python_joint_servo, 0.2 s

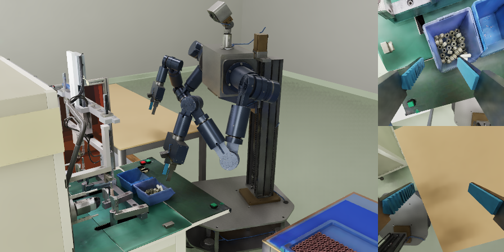R joints 120 -68 60 134 34 -128 -129, 379 -423 120, 30 2 -95, -1 -100 -2, 92. L joints -107 -76 117 -134 -12 127 -38, 474 434 118, 32 3 -95, 6 -100 -1, 56. Torso joints 491. Base. Camera 799 2009 917, -24 -91 -34, -97 26 0
right.servo_j([2.098, -1.184, 1.056, 2.336, 0.597, -2.241, -2.257])
right.gripper.move(0.092)
left.servo_j([-1.865, -1.331, 2.039, -2.342, -0.215, 2.210, -0.667])
left.gripper.move(0.056)
torso.move(0.491)
base.move(0.000, 0.000, 0.000)

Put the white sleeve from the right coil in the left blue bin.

left.servo_j([-1.861, -1.334, 2.161, -2.336, -0.084, 2.105, -0.737])
left.gripper.move(0.023)
